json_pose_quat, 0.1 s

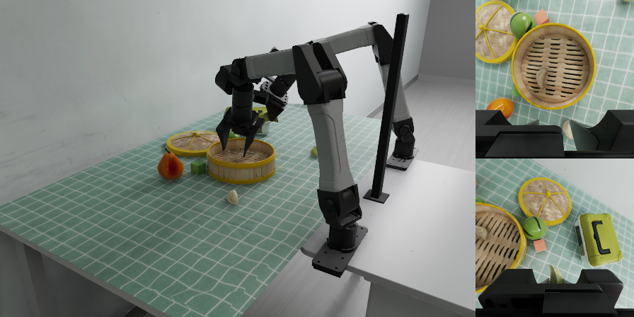R 415 -131 122, 57 3 -82, 37 -90 23, 22. L 377 176 114, 21 -26 -94, -97 -20 -16, 62. Camera -237 1135 594, 49 -77 -41, -85 -53 0
{"right": {"position": [0.415, -0.131, 0.122], "rotation": [0.055, 0.929, 0.218, 0.295], "gripper": 0.022}, "left": {"position": [0.377, 0.176, 0.114], "rotation": [0.033, 0.756, -0.633, 0.166], "gripper": 0.062}}

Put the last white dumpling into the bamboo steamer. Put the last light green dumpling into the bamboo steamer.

{"right": {"position": [0.420, -0.092, 0.128], "rotation": [0.049, 0.920, 0.233, 0.310], "gripper": 0.000}, "left": {"position": [0.364, 0.201, 0.121], "rotation": [0.018, 0.787, -0.590, 0.182]}}
